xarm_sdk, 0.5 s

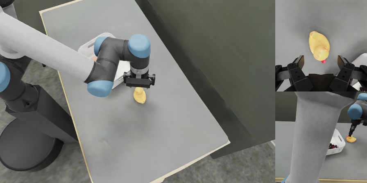R 583 -9 94, 1 0 -100, -99 15 -1, 72. Camera 545 -424 858, 3 45 -89, 100 -6 0
arm.set_servo_cartesian([583.0, -9.4, 94.3, -179.6, 0.0, -98.6])
arm.set_gripper_position(722)

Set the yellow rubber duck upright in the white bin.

arm.set_servo_cartesian([585.1, -11.2, 90.1, -179.6, -0.1, -98.6])
arm.set_gripper_position(724)
